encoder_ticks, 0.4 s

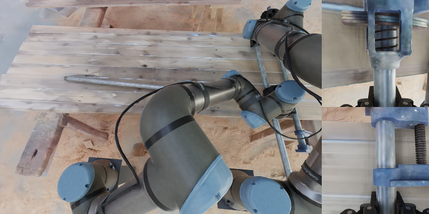R joints -94 -134 -78 -45 92 -6, 779 -472 25, 25 2 -97, 5 -100 -1, 26. L joints -145 -139 -73 -38 78 -60, 328 -497 26, 5 -41 -91, 5 -91 41, 25. Camera 67 -1 758, 36 7 -93, 8 -100 -4
982,522,1162,1536,3100,1976,26,398,463,1221,1617,2935,1363,25

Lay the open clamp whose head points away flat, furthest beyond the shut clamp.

995,541,1158,1527,3097,1989,0,406,495,1192,1621,2932,1370,0
